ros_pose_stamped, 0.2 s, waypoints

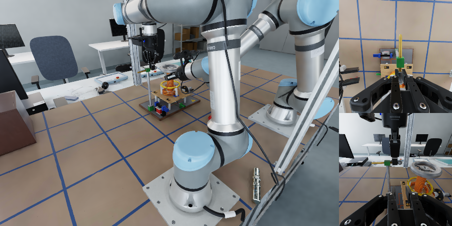R 432 117 265, 91 0 -41, 1 -100 3, 29. L 563 134 286, 0 0 -100, 100 4 0, 14. Camera -235 641 579, 66 -52 -54, -63 -78 -1
right_pose: {position: {x: 0.4316, y: 0.1171, z: 0.2647}, orientation: {x: 0.840, y: 0.010, z: 0.542, w: 0.009}}
right_gripper: {position: 0.0289}
left_pose: {position: {x: 0.5627, y: 0.1343, z: 0.2862}, orientation: {x: 0.694, y: 0.720, z: 0.000, w: 0.001}}
left_gripper: {position: 0.0139}

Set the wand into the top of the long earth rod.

right_pose: {position: {x: 0.4316, y: 0.1171, z: 0.2646}, orientation: {x: 0.840, y: 0.010, z: 0.543, w: 0.009}}
right_gripper: {position: 0.0285}
left_pose: {position: {x: 0.5621, y: 0.1361, z: 0.2863}, orientation: {x: 0.694, y: 0.720, z: 0.001, w: 0.001}}
left_gripper: {position: 0.0003}
